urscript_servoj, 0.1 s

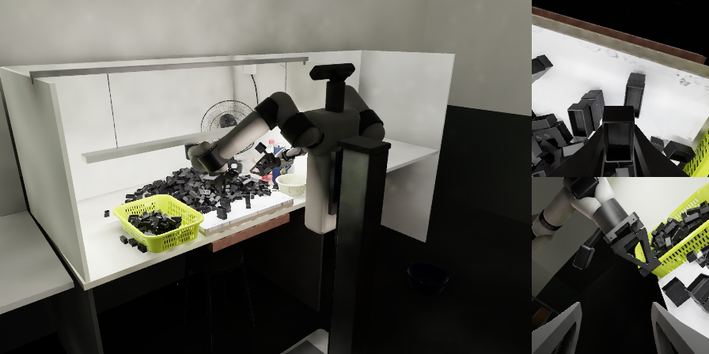R joints -33 42 -46 -80 68 21 -71, 453 -41 190, -6 100 1, 71 5 -70, 56. L joints -36 41 -36 -87 -35 -54 -75, 455 140 122, -5 -23 -97, -27 94 -21, 21. Camera -848 990 753, 72 -60 -34, -64 -77 0
servoj([-0.5786, 0.7324, -0.8060, -1.3979, 1.1840, 0.3589, -1.2470]) # right
rq_move(95) # right
servoj([-0.6335, 0.7173, -0.6294, -1.5126, -0.6115, -0.9359, -1.3008]) # left
rq_move(197) # left

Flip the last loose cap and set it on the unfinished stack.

rq_move(93) # right
servoj([-0.6445, 0.7030, -0.6591, -1.5391, -0.6882, -0.9160, -1.3397]) # left
rq_move(211) # left
